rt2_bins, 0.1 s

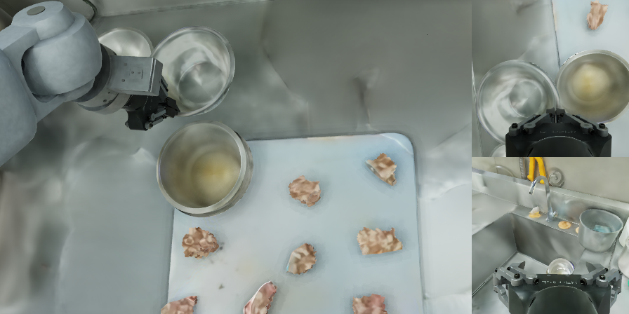R 309 -591 240, 72 38 -57, 48 -88 2, 102. L 477 377 156, 21 -3 -98, -97 10 -21, 2. Camera 153 11 873, 31 33 -89, 10 -95 -31

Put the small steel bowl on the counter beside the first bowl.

0 128 128 128 128 128 128 0 138 129 109 129 132 127 255
